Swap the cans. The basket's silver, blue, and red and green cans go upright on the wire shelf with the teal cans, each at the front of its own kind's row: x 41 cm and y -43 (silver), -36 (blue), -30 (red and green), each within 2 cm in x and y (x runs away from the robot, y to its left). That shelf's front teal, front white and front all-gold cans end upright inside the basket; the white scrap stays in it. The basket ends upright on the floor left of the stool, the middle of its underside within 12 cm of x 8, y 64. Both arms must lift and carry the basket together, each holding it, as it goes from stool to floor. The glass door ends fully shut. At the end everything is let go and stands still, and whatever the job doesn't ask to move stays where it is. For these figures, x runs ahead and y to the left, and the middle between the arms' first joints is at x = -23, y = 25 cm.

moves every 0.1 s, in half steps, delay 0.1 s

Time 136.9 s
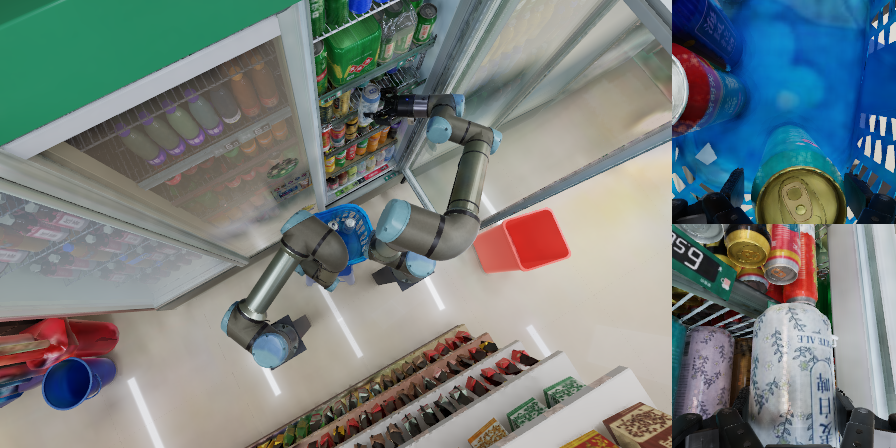C578 R526772421408534520478500402066 L474947310495600497541499409081

R514476471 L502470501
R516466463 L502452501
R516466465 L503446503
R511476478 L502464501
R507488492 L502484501
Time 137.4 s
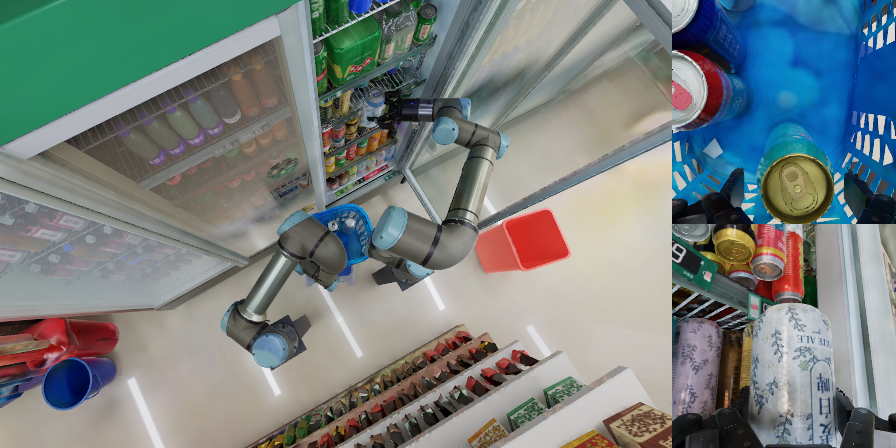C578 R528767414408534520478500402066 L474939310495600497541499409081

hold
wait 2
L502478501
L502456501
L506424506503500497508
L508410509507500492508
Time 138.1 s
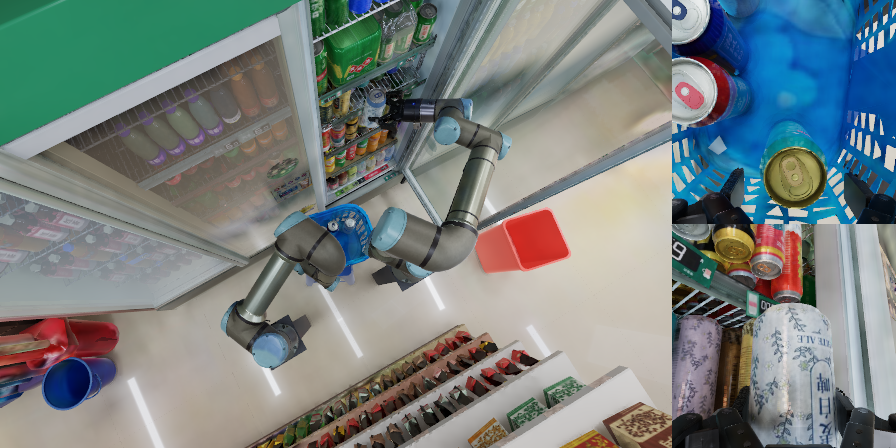C578 R529766414408534521478500402066 L475933310495600497541499409081

L511392518509500486508
L513388525509500484500
L516384535509500484500
L517386537509500484500
L518386542509502484500
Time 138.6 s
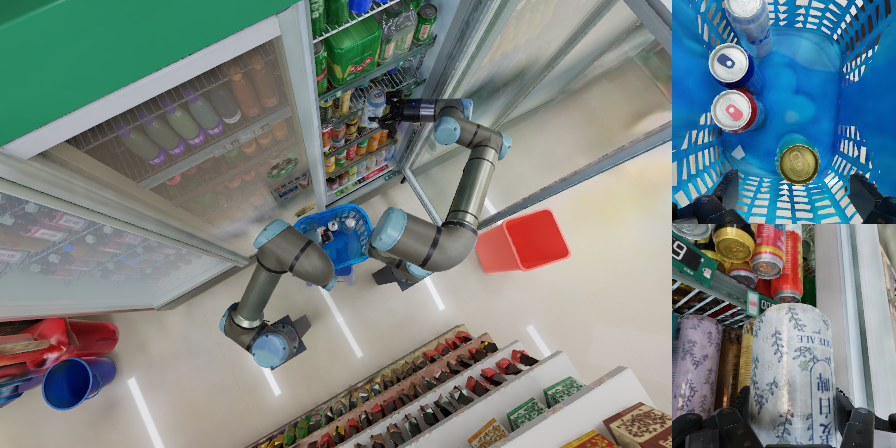C578 R529766414408534521478500402066 L478909315505600503541501409088

L518388542511502485500
L517388544511502485500
L517388544509500484500
L517388545510500482500
L519388546510500482500
